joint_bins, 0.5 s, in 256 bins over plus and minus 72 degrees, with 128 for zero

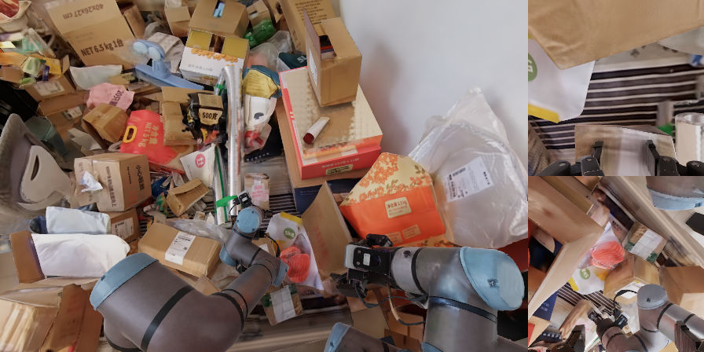R joints 55 -142 114 -71 -62 -70, 270 -178 497, 39 31 -87, -62 79 1, 88. L joints 45 -56 110 -172 -77 -26, 621 -34 121, 49 -17 -85, 26 97 -5, 46. Camera 148 43 1115, 54 -12 -83, -22 -98 0

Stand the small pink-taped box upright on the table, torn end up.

128 128 128 128 128 128 255 129 136 123 124 127 135 131
